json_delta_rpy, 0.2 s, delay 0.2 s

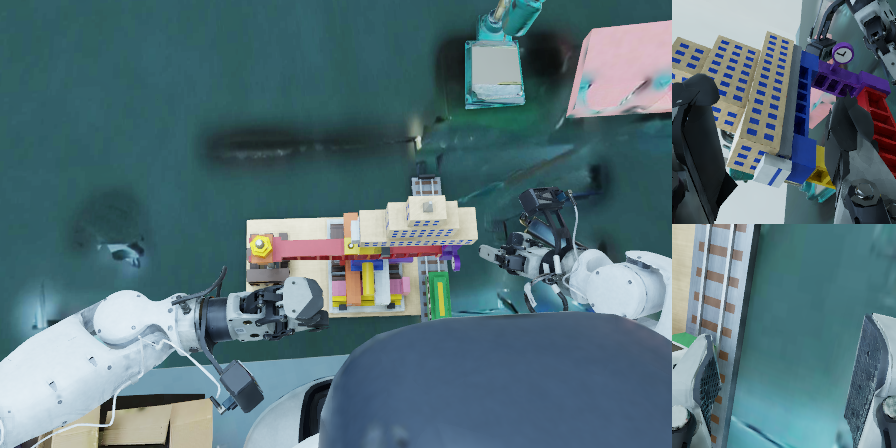R 368 -239 71, 45 51 -74, 16 -86 -49, 59. L 261 68 289, 1 -100 9, -37 -9 -93, 43. Camera 170 52 1050, 26 -2 -97, -7 -100 0

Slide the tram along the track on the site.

{"right": {"position": {"x": -1.1, "y": 1.7, "z": -1.1}, "rotation": {"roll": 0.0, "pitch": 0.2, "yaw": 0.2}}}
